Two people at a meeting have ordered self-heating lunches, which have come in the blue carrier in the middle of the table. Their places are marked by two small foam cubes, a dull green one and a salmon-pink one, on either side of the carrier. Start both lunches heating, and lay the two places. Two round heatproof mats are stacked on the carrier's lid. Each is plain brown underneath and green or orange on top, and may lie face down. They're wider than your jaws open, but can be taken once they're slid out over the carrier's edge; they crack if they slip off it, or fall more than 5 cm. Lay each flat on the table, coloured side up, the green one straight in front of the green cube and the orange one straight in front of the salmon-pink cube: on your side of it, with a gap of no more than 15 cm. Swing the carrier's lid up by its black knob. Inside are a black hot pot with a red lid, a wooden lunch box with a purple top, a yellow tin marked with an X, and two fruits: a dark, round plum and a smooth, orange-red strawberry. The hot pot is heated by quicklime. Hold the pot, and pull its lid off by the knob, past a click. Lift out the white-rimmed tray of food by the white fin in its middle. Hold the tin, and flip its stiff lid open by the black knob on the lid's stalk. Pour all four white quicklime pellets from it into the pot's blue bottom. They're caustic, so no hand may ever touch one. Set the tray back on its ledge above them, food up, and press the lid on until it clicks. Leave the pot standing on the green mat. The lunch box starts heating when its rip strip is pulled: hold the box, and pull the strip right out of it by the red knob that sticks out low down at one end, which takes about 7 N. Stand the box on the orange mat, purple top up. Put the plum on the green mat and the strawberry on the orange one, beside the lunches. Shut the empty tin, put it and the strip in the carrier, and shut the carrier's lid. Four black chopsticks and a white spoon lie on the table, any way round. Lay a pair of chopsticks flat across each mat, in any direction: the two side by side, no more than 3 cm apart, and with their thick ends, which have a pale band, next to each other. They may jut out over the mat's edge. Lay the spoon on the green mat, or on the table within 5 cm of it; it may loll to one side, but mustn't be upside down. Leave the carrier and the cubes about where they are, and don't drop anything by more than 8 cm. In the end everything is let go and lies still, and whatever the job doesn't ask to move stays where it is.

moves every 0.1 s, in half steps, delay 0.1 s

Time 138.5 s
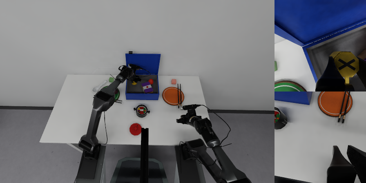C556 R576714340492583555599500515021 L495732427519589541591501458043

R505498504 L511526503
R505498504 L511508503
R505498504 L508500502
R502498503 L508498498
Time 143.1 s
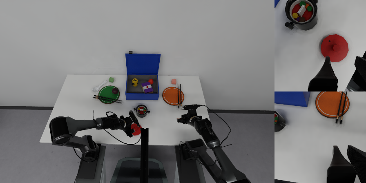C556 R577713341493583556599499513021 L493730328538590520546500411055

L505494501
L503496501
hold
hold
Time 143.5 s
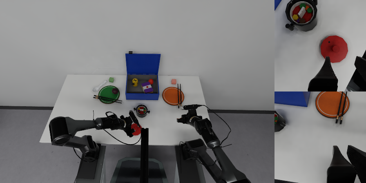C556 R577713341493583556599499513021 L493729328539590520546500411055

hold
hold
L512528505500500500485
L523558512500500500485
L529572513500500500492
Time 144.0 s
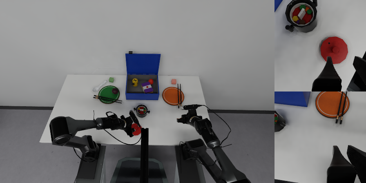C556 R577713341493583556599499513021 L495732329540589520545500411041

L526572513
L520562511
L517558509496500500500
L507538505
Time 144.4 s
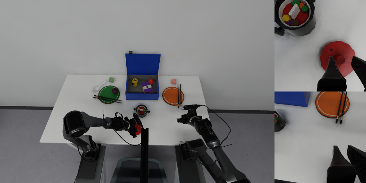C556 R577713341493583556599499513021 L500742331540589520544500410041

L500522504
L495512503
L494510501
L494508501
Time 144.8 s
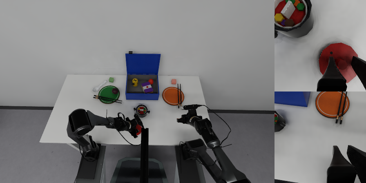C556 R577713341493583556599499513021 L500744331541589519543499410041

L494508501
L494508501
L496506500
L497504499
